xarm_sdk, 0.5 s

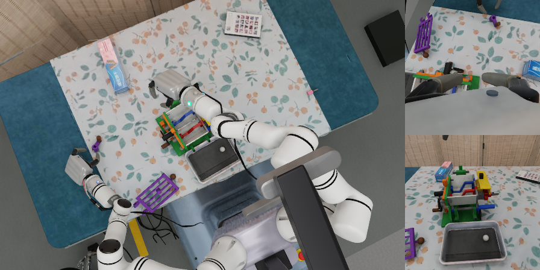R 525 100 268, -19 58 -79, 97 24 -6, 24, tips -11 73 129, -10 122 136, -17 87 81, -34 86 77, -53 91 74. L 510 423 46, 41 -46 -79, 75 67 0, 41, tips -5 63 135, -4 127 143, 7 85 85, 25 87 81, 44 93 78. Camera 255 77 1385, 10 -5 -99, -44 -90 0
right.set_servo_cartesian([525.5, 100.1, 268.2, -176.0, -37.8, 101.6])
right.set_gripper_position(207)
right.move_thumb(-10.9, 73.2, 129.4)
right.move_index(-9.6, 121.6, 136.2)
right.move_middle(-16.5, 86.5, 81.5)
right.move_ring(-34.4, 86.2, 76.8)
right.move_little(-53.4, 91.1, 73.5)
left.set_servo_cartesian([509.7, 422.7, 45.6, 180.0, 38.2, 131.8])
left.set_gripper_position(352)
left.move_thumb(-5.3, 63.3, 135.1)
left.move_index(-4.0, 126.6, 142.6)
left.move_middle(7.2, 85.4, 85.1)
left.move_ring(25.1, 86.7, 80.7)
left.move_little(43.6, 92.7, 78.2)

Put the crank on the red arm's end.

right.set_servo_cartesian([526.1, 99.7, 268.5, -176.2, -37.6, 101.7])
right.set_gripper_position(266)
right.move_middle(-16.6, 86.5, 81.6)
left.set_servo_cartesian([514.9, 417.2, 35.7, 179.9, 38.2, 131.8])
left.set_gripper_position(327)
left.move_thumb(-5.3, 63.2, 135.1)
left.move_index(-4.0, 126.7, 142.6)
left.move_middle(7.2, 85.4, 85.2)
left.move_little(43.6, 92.7, 78.1)
